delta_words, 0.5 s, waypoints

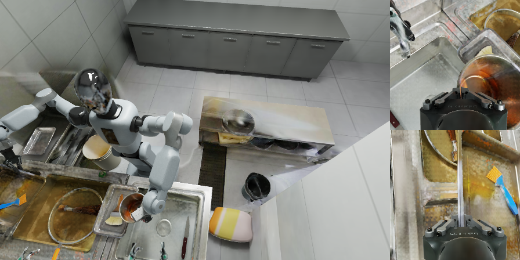R -1149 1179 421, 15 81 -56, -22 -53 -82, 13. L -294 1099 138, -40 91 -13, -63 -17 76, 4. Camera 1266, 0 84 54, 100 0 0

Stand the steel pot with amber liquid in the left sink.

R right 0 close 13 L right 150 down 50 near 11 tipaway 1 cw 2 tipright 1 close 4
